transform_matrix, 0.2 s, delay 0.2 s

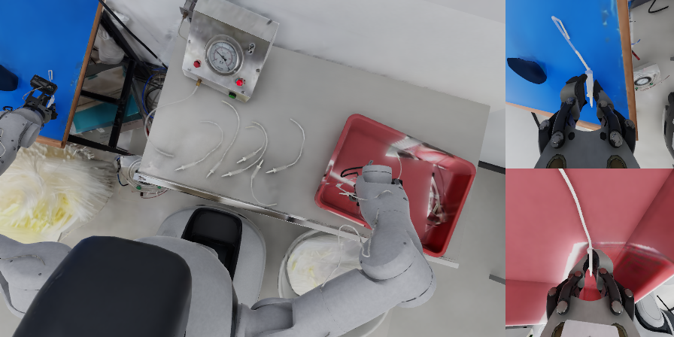R 361 -491 25, -9 -17 -98, -98 -17 12, 5. L 394 659 29, 47 31 -82, -17 -89 -43, 9. Camera 289 -120 1092, 6 1 -100, 25 -97 0
right matrix: 0.186 -0.978 -0.090 0.361 -0.972 -0.170 -0.166 -0.491 0.147 0.119 -0.982 0.025; gripper: 0.005
left matrix: 0.863 -0.172 0.475 0.394 -0.346 -0.886 0.308 0.659 0.368 -0.430 -0.825 0.029; gripper: 0.009

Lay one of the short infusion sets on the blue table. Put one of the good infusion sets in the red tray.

right matrix: 0.186 -0.978 -0.090 0.361 -0.972 -0.169 -0.164 -0.491 0.145 0.118 -0.982 0.025; gripper: 0.036
left matrix: 0.862 -0.175 0.475 0.394 -0.348 -0.886 0.306 0.659 0.368 -0.430 -0.825 0.028; gripper: 0.036
